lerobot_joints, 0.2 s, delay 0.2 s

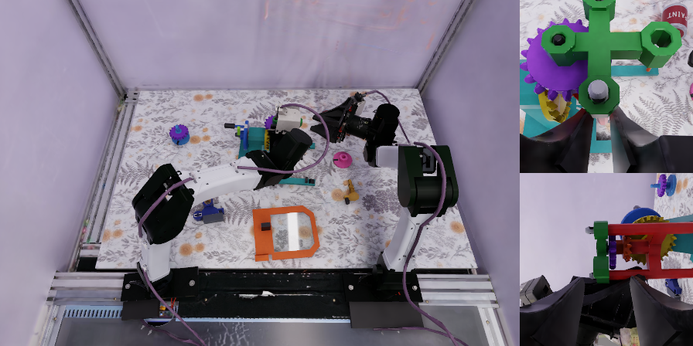R joints 0 111 57 50 -62 88, 426 -134 216, 45 89 0, -1 0 -100, 46. L joints -60 110 81 -8 -45 -26, 384 -38 179, 92 -7 -38, -8 -100 0, 14. Camera -194 15 965, 51 2 -86, 1 -100 -1
{"right_j1.pos": -0.4, "right_j2.pos": 110.6, "right_j3.pos": 56.6, "right_j4.pos": 50.2, "right_j5.pos": -62.4, "right_j6.pos": 88.4, "right_grip.pos": 55, "left_j1.pos": -59.7, "left_j2.pos": 109.7, "left_j3.pos": 81.0, "left_j4.pos": -7.7, "left_j5.pos": -44.8, "left_j6.pos": -25.6, "left_grip.pos": 17}

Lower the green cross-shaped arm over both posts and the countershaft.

{"right_j1.pos": -0.9, "right_j2.pos": 109.4, "right_j3.pos": 56.3, "right_j4.pos": 50.0, "right_j5.pos": -63.8, "right_j6.pos": 88.3, "right_grip.pos": 56, "left_j1.pos": -59.7, "left_j2.pos": 109.7, "left_j3.pos": 81.0, "left_j4.pos": -7.7, "left_j5.pos": -44.8, "left_j6.pos": -25.6, "left_grip.pos": 0}
